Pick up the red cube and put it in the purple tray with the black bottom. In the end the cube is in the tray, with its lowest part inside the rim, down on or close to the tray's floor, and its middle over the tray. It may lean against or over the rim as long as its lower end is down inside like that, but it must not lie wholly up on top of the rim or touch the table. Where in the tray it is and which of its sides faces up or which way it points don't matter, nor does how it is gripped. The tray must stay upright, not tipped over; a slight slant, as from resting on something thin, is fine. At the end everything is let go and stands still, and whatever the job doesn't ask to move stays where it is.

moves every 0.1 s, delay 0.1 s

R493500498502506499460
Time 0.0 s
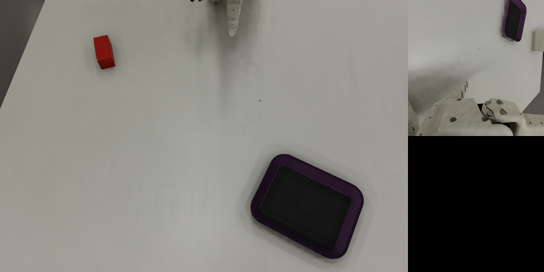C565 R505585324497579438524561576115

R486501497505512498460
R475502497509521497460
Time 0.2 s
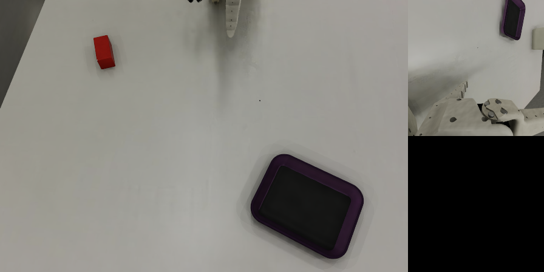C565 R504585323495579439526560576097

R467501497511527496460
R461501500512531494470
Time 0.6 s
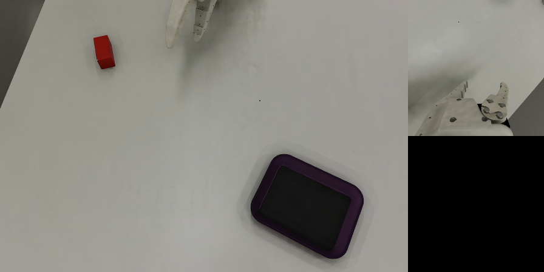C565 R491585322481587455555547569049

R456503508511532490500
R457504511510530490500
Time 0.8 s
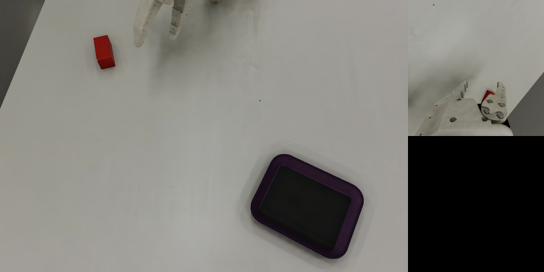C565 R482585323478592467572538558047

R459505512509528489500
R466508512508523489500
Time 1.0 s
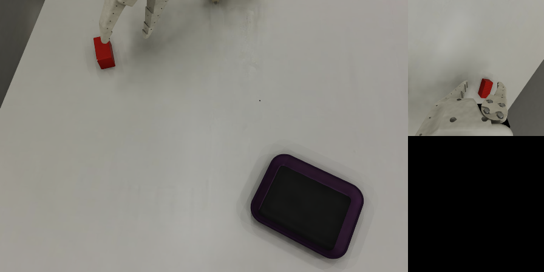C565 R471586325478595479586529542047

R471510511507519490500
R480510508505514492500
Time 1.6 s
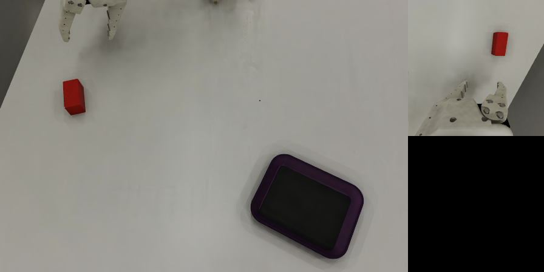C565 R462589327485598489594518527047

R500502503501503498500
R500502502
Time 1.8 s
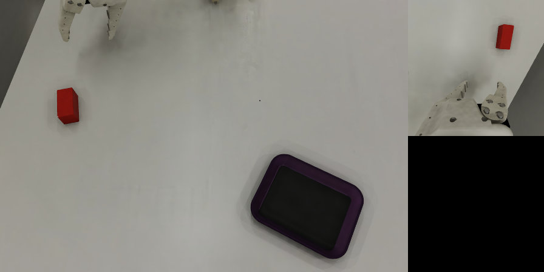C565 R462589327485598489595518527047

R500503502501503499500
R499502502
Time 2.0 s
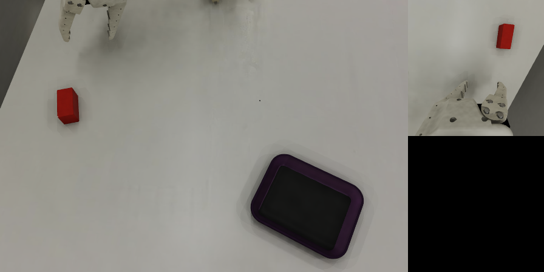C565 R462589327485598489595517526047

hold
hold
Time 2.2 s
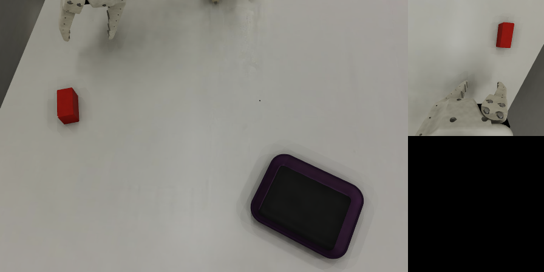C565 R461589328485598490595517525047

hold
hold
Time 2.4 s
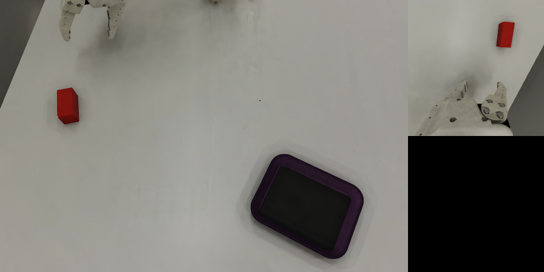C565 R461589328486598490595516525047

R497499490499499501500
R494499480497499502500
R488496466494499505500
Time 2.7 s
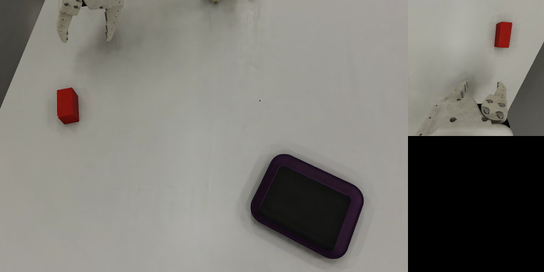C565 R460589325484598489596518523047

R486495456493499505500
R488497458493500504500
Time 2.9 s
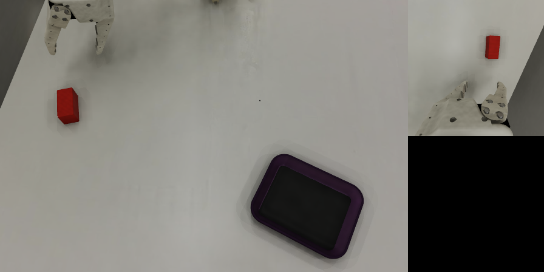C565 R457589319482597485595521522047

R491500466494500503500
R495503477496500502500
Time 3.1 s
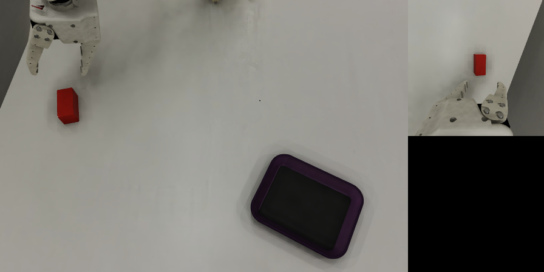C565 R454588310478595479595526519047

R498505484497500501500
R500503491
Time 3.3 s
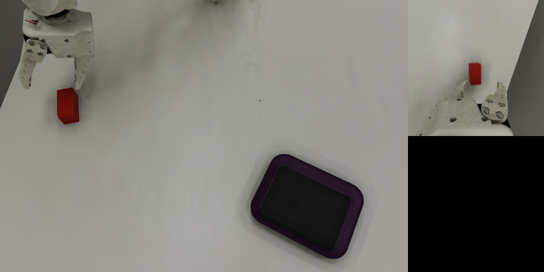C565 R454589307478595478595526518047

R501500496
R501499497
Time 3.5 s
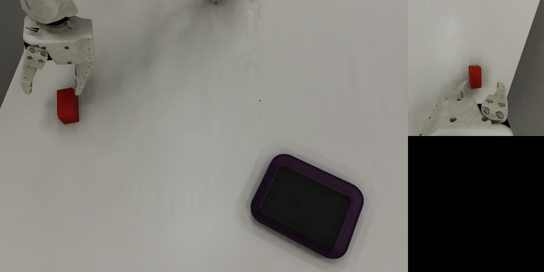C565 R453590307478595478595526518047

R501499497
R501499498
R501499498
R501499498
R500499498
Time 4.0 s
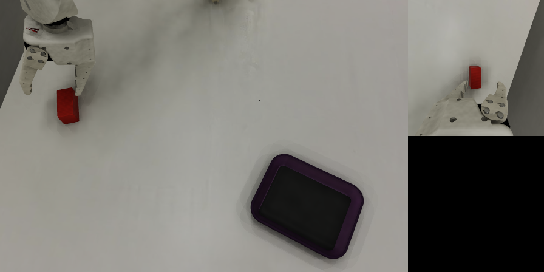C565 R454590306478595478595526518047

hold
hold
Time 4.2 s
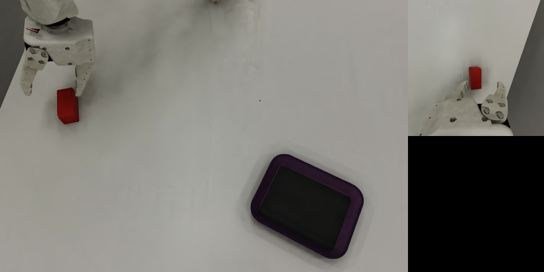C565 R454589306478595477595527518047

hold
hold
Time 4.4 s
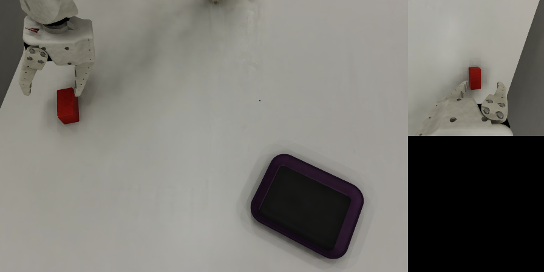C565 R454589306478595477595527518047

R500503501501500499500
R499506501
R499507502502500499500
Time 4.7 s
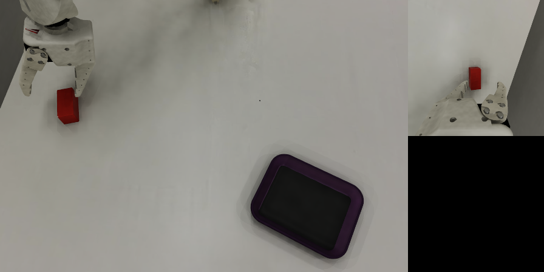C565 R454590306478595478595526519047

R498507502502499499500
R498506502502499499500
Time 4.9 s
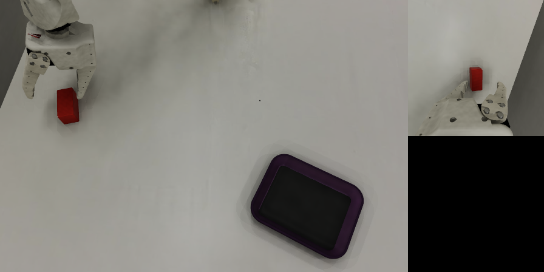C565 R454591306479595479595525519047

R498507502
R498507501
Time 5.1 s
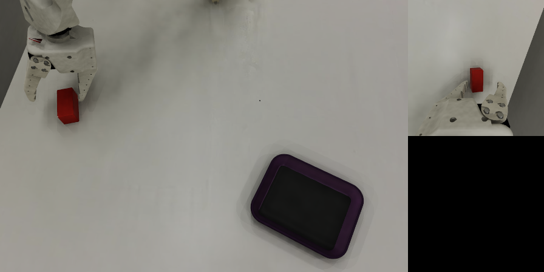C565 R454592306480596479595524519047

R500508501501499499500
R500508502
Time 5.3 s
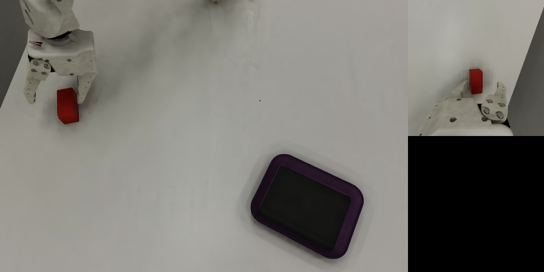C565 R453593305479596479595525519047

R500508502
R500505503
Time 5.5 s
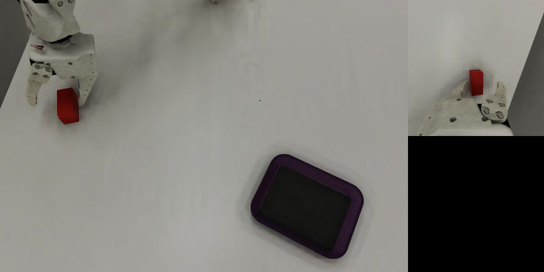C565 R453595305479595479595525519047

R500503503
R500502502
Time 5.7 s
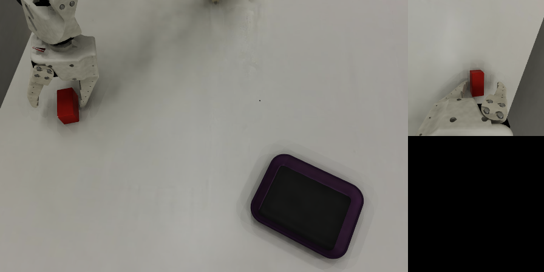C565 R453595305479596479595525519047

R501502502
R501502502
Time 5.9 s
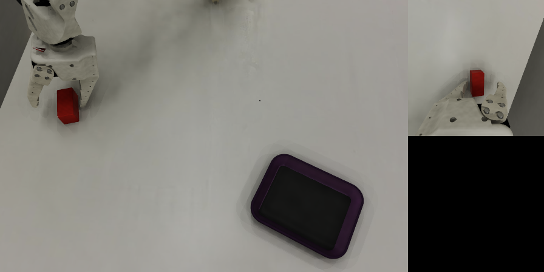C565 R453595305480596479595525519047

R500502502
hold
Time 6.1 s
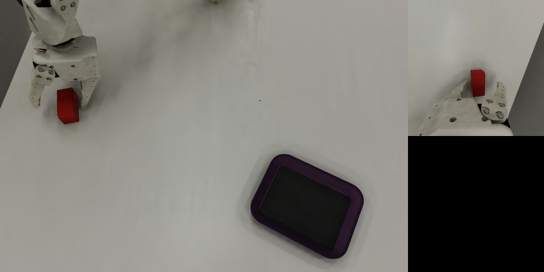C565 R453596306480596480595524520047

hold
hold
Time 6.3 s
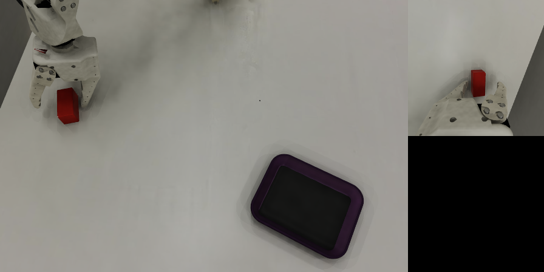C565 R453596306480596480595524520047

R498500501500500500460
R496499500500501500460
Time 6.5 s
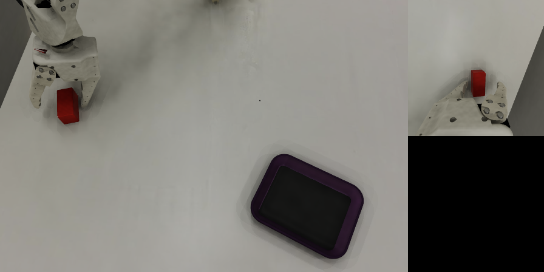C565 R453596306480596480595524520041

R497500501500501500464
R498499500500501500479
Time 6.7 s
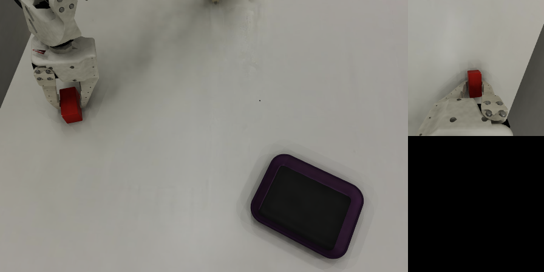C565 R453596305480596480595524520021

R499500501500501500479
R499500500500501500479
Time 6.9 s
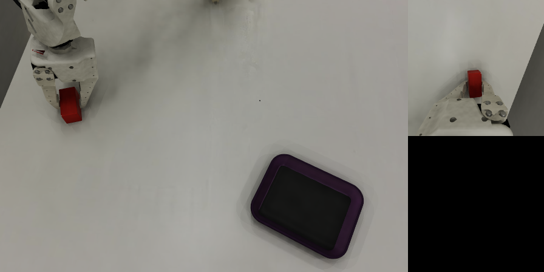C565 R453596305480596480595524520021

hold
hold
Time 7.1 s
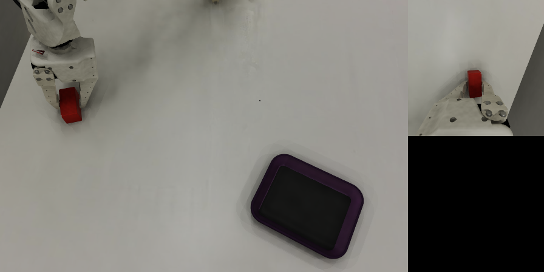C565 R453596305480596480595524520021

R504490499500499500490
R509481497500497500490
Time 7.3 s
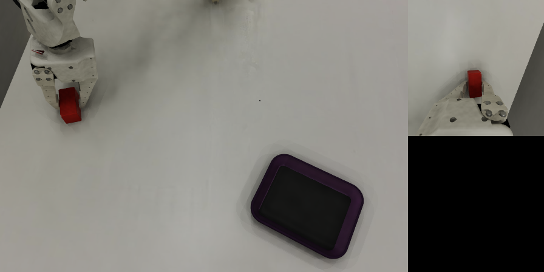C565 R453596306481596480595523520021

R525477487497490502490
R539478480496483504490
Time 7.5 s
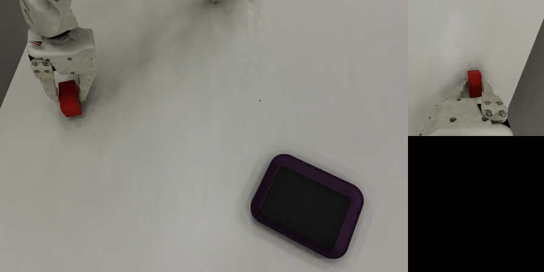C565 R455592306481596480595523522021

R551483475494478505490
R553487475492477505490
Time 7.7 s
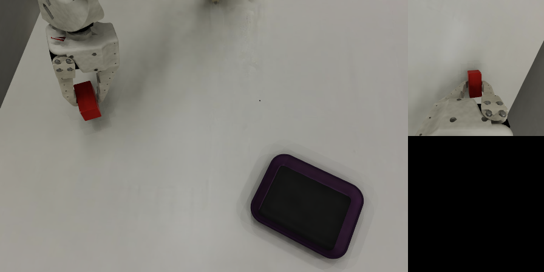C565 R466587300481594472589528536021

R556491475493475504490
R555493475492475504490
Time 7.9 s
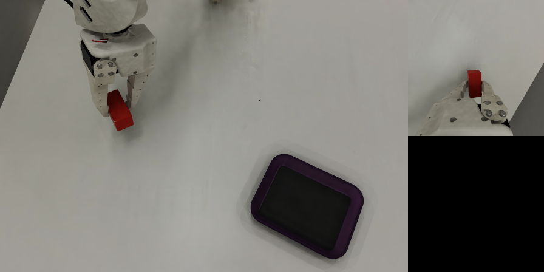C565 R475586296483593467583531546021

R555495475491475503490
R556496475492475502490
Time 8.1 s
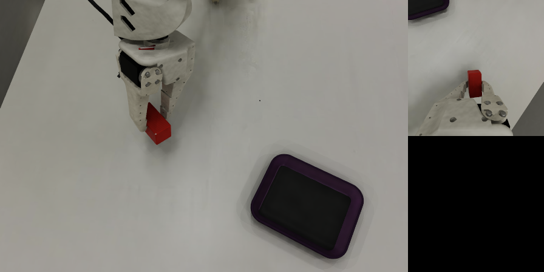C565 R485585291487590459573536557021

R557497475492476502490
R557498475491477501490
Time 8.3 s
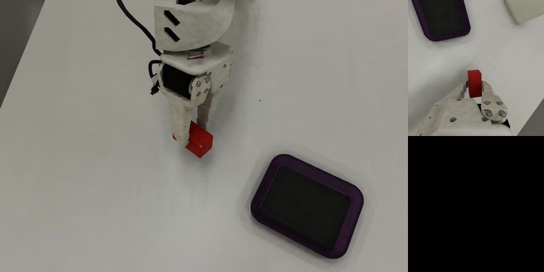C565 R497584287494588453562541567021

R554500476491480500490
R551502477491482500490
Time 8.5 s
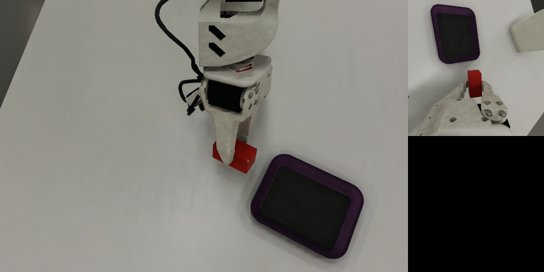C565 R510584281503584446549546574021

R542504481493486500490
R535505485495488500490
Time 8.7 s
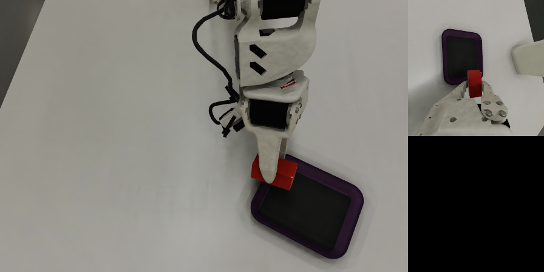C565 R517584277507582443544549576021

R524505490497492500490
R517504493498495500490
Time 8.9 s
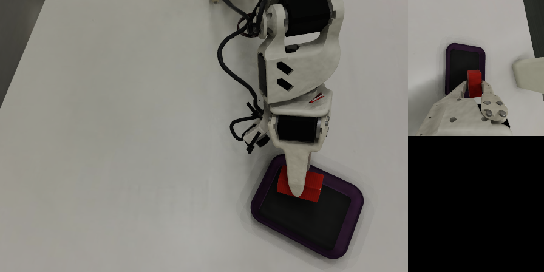C565 R524586275512581442538550578021

R509502496499497500490
R505499498
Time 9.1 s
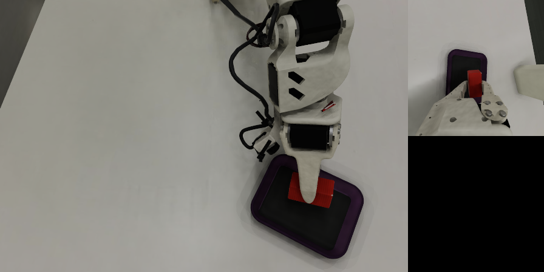C565 R525587274512580442537551578021

R504498499
R504498499
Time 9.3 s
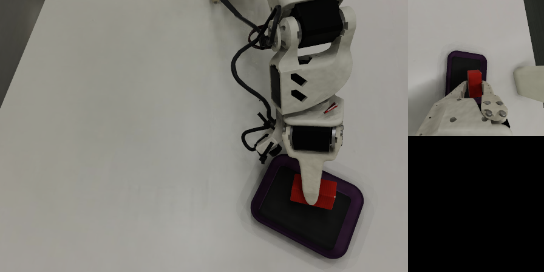C565 R525587273513580441537551578021

R503498499
R503499500
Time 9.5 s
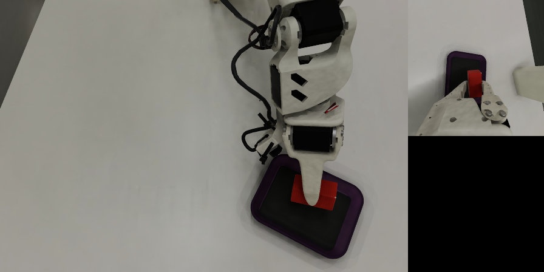C565 R525586273513580441537551578021

R502500500
hold
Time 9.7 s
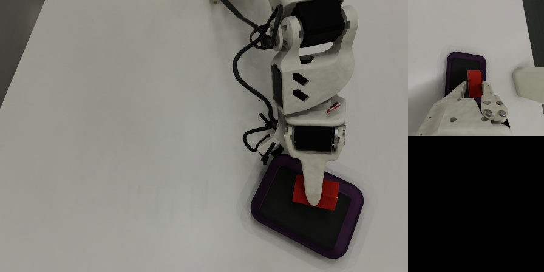C565 R526586273513580441536551578021

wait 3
R499502500
R499505500500501500490
R499508500502501500490
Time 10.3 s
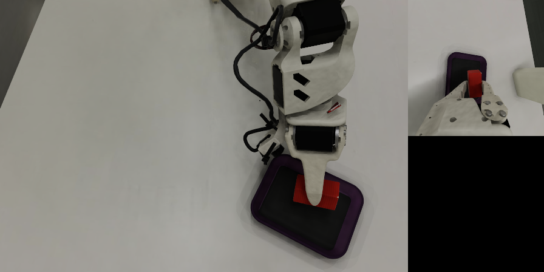C565 R526586273513579441536552578021

R498510501
R498506500
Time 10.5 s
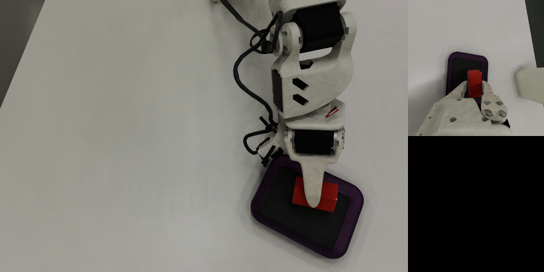C565 R526588273513580442536551578021

R498505500501502500490
R498507500
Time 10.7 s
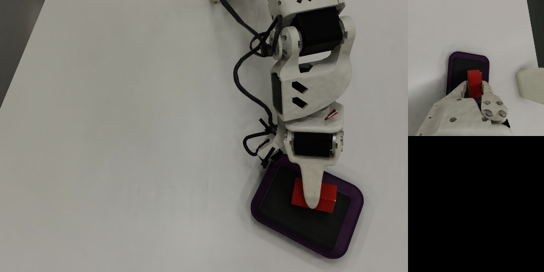C565 R526590273513581443536550579021

R498508500502502499490
R498508500
